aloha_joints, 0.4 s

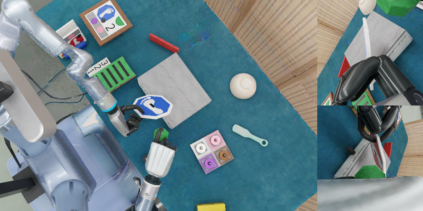R joints 14 -84 14 -103 -111 71 -34, 342 -115 250, 33 70 -64, 50 44 74, 49, tips -24 85 126, -41 123 148, -39 76 93, -50 75 74, -64 75 60. L joints -71 -64 -29 -111 60 -14 137, 341 -9 209, 82 -4 -57, -49 -58 -66, 6, tips 8 98 112, 33 102 143, 30 71 85, 43 79 70, 57 75 56. Camera 304 -154 1217, 10 14 -99, 82 -58 0
[-1.234, -1.119, -0.505, -1.939, 1.041, -0.239, 2.388, 0.06, 0.008, 0.098, 0.112, 0.033, 0.102, 0.143, 0.030, 0.071, 0.085, 0.043, 0.079, 0.070, 0.057, 0.075, 0.056, 0.253, -1.465, 0.243, -1.795, -1.937, 1.239, -0.592, 0.46, -0.024, 0.085, 0.126, -0.041, 0.123, 0.148, -0.039, 0.076, 0.093, -0.050, 0.075, 0.074, -0.064, 0.075, 0.060]

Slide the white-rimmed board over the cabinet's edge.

[-0.634, -1.417, -1.025, -1.789, 0.706, -0.732, 2.893, 0.00, 0.008, 0.098, 0.112, 0.033, 0.102, 0.143, 0.030, 0.071, 0.085, 0.043, 0.079, 0.070, 0.057, 0.075, 0.056, 0.253, -1.661, 0.218, -1.530, -2.234, 1.540, -0.530, 0.28, -0.024, 0.085, 0.126, -0.041, 0.123, 0.148, -0.039, 0.076, 0.093, -0.050, 0.075, 0.074, -0.064, 0.075, 0.060]
